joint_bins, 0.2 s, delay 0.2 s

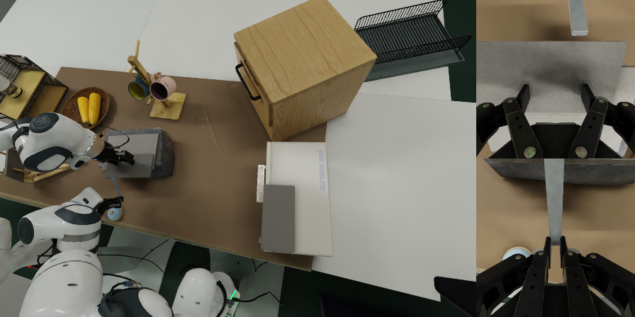R joints 84 -11 -23 -141 -34 139 77, 275 42 99, 38 5 -92, 19 -98 2, 14. L joints -66 -1 24 -121 0 119 131, 422 50 137, 0 -1 -100, -18 98 -1, 71. Camera 255 -583 921, 30 20 -93, 20 -97 -15

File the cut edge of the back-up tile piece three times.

129 138 129 134 121 131 138 0 128 128 128 128 128 128 128 205
